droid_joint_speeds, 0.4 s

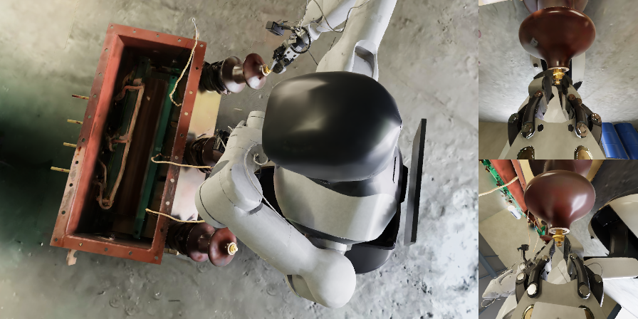R joints -52 22 -11 -108 76 -31 34, 180 -399 870, 55 59 -59, -63 -17 -75, 16. L joints 142 113 -144 -103 -127 42 10, 203 -76 891, 6 6 -100, -10 -99 -6, 16. Camera 198 162 2134, 3 -17 -99, -98 -18 0

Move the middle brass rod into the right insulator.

[0.00, -0.01, 0.01, 0.01, 0.01, 0.01, 0.00, 1.00, 0.03, -0.01, 0.00, 0.00, 0.01, 0.01, 0.02, 1.00]
